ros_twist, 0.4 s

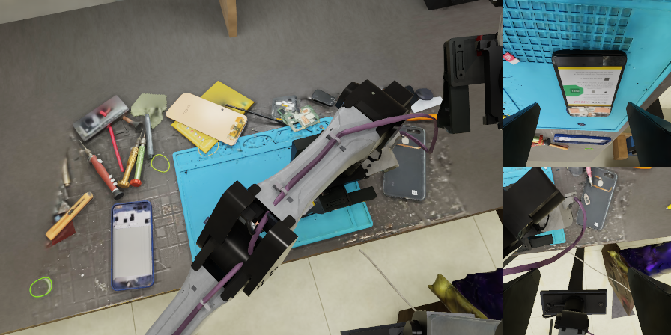R 272 -273 321, 49 0 -87, -1 -100 0, 87. L 290 -92 51, -2 15 -99, -98 -20 -1, 87. Camera 50 38 809, 36 -5 -93, -13 -99 0

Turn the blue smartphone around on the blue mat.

right_twist: {linear: {x: 0.000, y: 0.000, z: 0.000}, angular: {x: 0.00, y: 0.00, z: 0.00}}
right_gripper: {position: 0.087}
left_twist: {linear: {x: 0.000, y: 0.000, z: -0.011}, angular: {x: 0.00, y: 0.00, z: 0.00}}
left_gripper: {position: 0.087}
